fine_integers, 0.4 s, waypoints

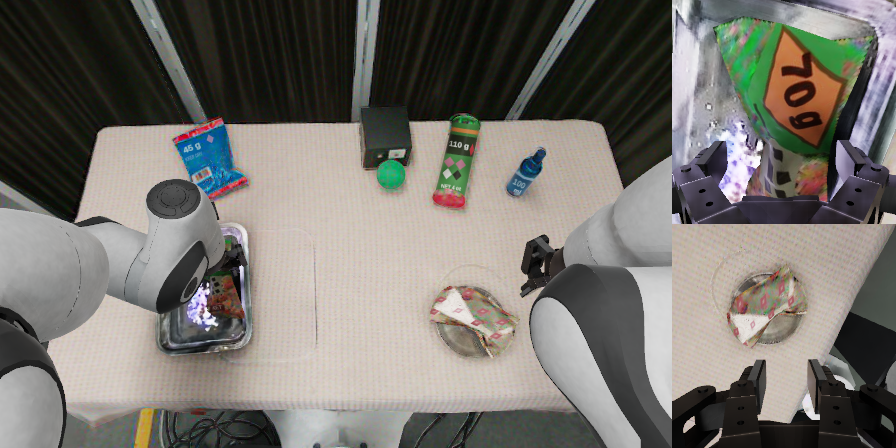R 331 -241 304, -3 0 -100, -88 -47 2, 30. L 418 279 29, -4 8 -100, 40 -91 -9, 76. Camera 182 29 879, 39 1 -92, 5 -100 1
33102,-24121,30386,26794,-16117,-335,2995,41752,27927,2945,-29904,-6278,417,7554

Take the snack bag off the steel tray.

33090,-24124,30388,26789,-16129,-337,3034,43873,27542,3367,-27804,-4935,682,6377
